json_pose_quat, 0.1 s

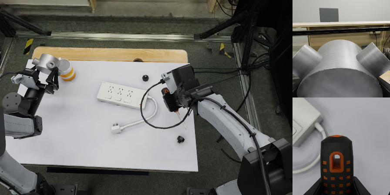R 355 -137 109, 37 25 -89, 52 -86 -2, 30. L 441 346 172, 97 -21 10, -22 -98 2, 72. Camera 15 -43 832, 43 0 -90, 3 -100 1
{"right": {"position": [0.355, -0.137, 0.109], "rotation": [0.073, -0.938, -0.258, -0.218], "gripper": 0.030}, "left": {"position": [0.441, 0.346, 0.172], "rotation": [0.087, 0.666, -0.067, 0.738], "gripper": 0.072}}

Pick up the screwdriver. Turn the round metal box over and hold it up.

{"right": {"position": [0.366, -0.157, 0.078], "rotation": [0.046, -0.966, -0.193, -0.163], "gripper": 0.012}, "left": {"position": [0.441, 0.345, 0.175], "rotation": [0.086, 0.662, -0.071, 0.741], "gripper": 0.055}}
